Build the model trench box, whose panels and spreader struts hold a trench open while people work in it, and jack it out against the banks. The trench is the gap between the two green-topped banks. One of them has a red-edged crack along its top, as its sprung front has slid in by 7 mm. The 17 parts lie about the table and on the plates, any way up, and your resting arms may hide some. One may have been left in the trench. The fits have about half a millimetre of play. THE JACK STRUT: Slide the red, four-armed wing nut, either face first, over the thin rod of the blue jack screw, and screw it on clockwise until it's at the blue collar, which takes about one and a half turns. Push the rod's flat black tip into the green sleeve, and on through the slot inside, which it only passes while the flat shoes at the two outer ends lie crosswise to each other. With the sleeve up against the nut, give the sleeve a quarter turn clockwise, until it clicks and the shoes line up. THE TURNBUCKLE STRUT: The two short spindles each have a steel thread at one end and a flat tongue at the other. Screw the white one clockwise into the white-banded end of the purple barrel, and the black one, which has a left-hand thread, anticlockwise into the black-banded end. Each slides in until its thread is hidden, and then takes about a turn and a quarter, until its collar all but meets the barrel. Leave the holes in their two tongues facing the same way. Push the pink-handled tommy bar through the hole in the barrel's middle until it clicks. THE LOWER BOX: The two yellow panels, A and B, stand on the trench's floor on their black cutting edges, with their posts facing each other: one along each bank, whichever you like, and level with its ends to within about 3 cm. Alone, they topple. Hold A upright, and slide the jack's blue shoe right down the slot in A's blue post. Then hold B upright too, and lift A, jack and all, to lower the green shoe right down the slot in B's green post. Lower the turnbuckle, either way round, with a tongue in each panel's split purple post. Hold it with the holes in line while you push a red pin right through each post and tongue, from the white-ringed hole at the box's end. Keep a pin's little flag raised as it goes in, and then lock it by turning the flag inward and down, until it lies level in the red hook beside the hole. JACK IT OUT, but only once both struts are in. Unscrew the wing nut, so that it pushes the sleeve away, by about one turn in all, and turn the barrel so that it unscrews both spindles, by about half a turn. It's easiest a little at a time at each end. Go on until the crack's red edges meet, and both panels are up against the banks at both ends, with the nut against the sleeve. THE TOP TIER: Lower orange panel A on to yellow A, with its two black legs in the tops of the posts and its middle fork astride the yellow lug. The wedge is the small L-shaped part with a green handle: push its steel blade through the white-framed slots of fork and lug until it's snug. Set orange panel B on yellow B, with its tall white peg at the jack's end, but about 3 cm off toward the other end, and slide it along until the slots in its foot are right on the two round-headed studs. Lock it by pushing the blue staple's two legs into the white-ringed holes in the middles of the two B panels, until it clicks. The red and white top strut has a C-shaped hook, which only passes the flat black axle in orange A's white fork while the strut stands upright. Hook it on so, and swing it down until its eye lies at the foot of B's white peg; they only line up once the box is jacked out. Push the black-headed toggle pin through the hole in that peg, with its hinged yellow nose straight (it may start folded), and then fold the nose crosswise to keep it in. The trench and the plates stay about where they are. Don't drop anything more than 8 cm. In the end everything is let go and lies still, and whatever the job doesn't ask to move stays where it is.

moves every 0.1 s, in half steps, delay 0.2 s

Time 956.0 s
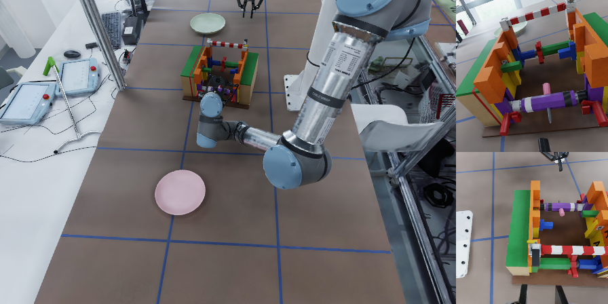C555 R524687585490585449402501521035 L482725489495561579595527485000

L465502516484500491532
L463502518484500491524
L459502520486502491510
L457502520486502491500
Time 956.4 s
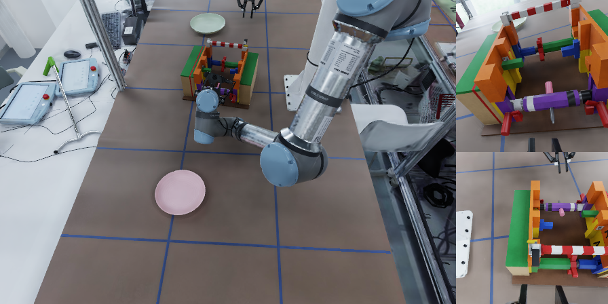C555 R524687585490585449402501521035 L480726491497565576596523484027

L457502520486502491500
L455502520486500491500
L465502516488500493500
L467504518488500493500
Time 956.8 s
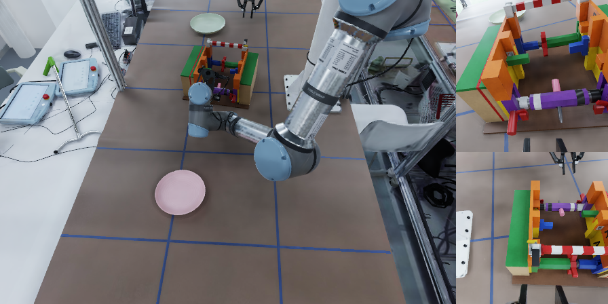C555 R524687585490585449402501521035 L476726493500569572597519482032

L467508518488500493500
L467510520488500493500
L467510520488500493500
L467510520490500492500
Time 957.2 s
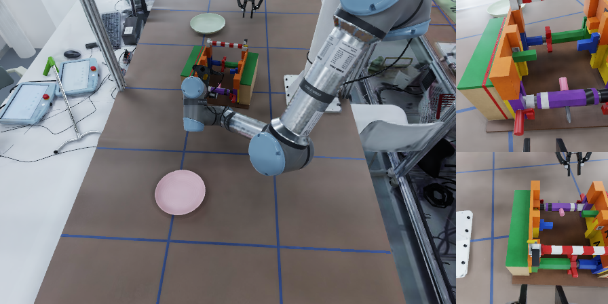C555 R524687585490585449402501521035 L471727496503573568597514481032

L469510517490500494500
L473508515490500494500
L475508513492500494500
L476506511492500496500
